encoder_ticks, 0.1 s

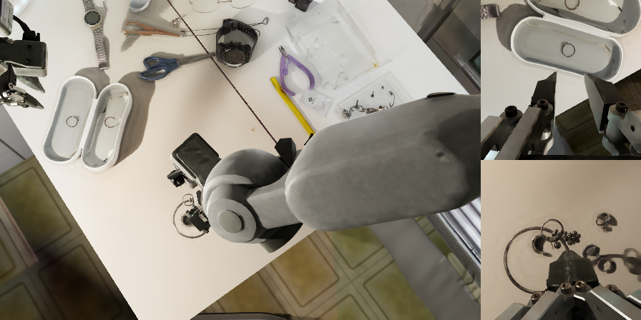R joints -122 -70 79 125 148 -21 39, 317 6 56, 15 17 -97, 73 -69 0, 3. L joints -68 -46 120 -92 -54 14 54, 479 264 107, 1 -22 -98, -100 -3 0, 26. Camera 160 0 866, 27 -6 -96, -2 -100 6
663,1249,2949,3469,3733,1806,2486,3,1269,1525,3409,998,1428,2211,2661,26

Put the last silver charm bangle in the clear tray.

665,1253,2951,3471,3732,1804,2488,0,1269,1525,3409,998,1428,2211,2661,27
